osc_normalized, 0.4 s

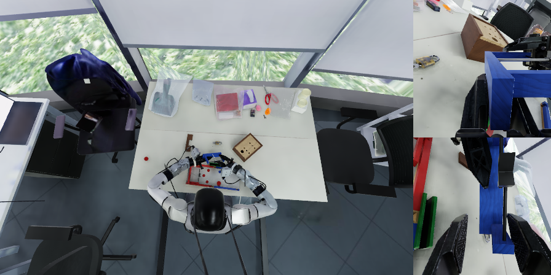R 289 -55 102, 55 78 -31, 62 -13 78, 41. L 300 2 99, 35 -93 -14, -80 -37 47, 10. Camera 70 26 1122, 32 0 -95, 5 -100 1

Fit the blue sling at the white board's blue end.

[-0.038, -0.061, 0.021, 0.005, 0.000, 0.002, -0.02, 0.000, 0.000, 0.000, 0.000, 0.000, 0.000, 1.00]
